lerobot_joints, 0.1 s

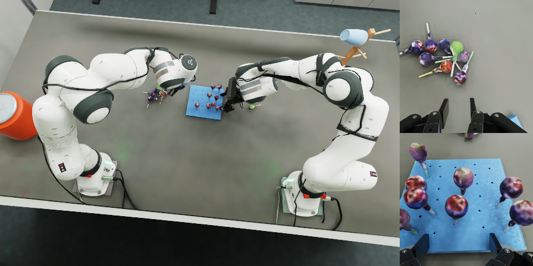R joints -3 41 45 -122 86 174 -141, 429 -85 21, 5 67 -74, 100 -7 1, 84. L joints -60 22 16 -119 18 135 -121, 444 173 85, 18 27 -95, 89 -46 3, 34. Camera -200 -5 1206, 34 2 -94, 9 -100 2
{"right_j1.pos": -2.8, "right_j2.pos": 41.3, "right_j3.pos": 45.3, "right_j4.pos": -122.3, "right_j5.pos": 85.8, "right_j6.pos": 174.3, "right_j7.pos": -141.5, "right_grip.pos": 94, "left_j1.pos": -59.8, "left_j2.pos": 22.4, "left_j3.pos": 15.8, "left_j4.pos": -119.2, "left_j5.pos": 17.6, "left_j6.pos": 135.3, "left_j7.pos": -120.8, "left_grip.pos": 38}

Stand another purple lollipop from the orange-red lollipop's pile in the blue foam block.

{"right_j1.pos": -2.0, "right_j2.pos": 44.5, "right_j3.pos": 44.4, "right_j4.pos": -120.4, "right_j5.pos": 86.1, "right_j6.pos": 174.8, "right_j7.pos": -143.4, "right_grip.pos": 95, "left_j1.pos": -64.8, "left_j2.pos": 25.8, "left_j3.pos": 21.0, "left_j4.pos": -120.8, "left_j5.pos": 25.7, "left_j6.pos": 136.7, "left_j7.pos": -134.3, "left_grip.pos": 38}
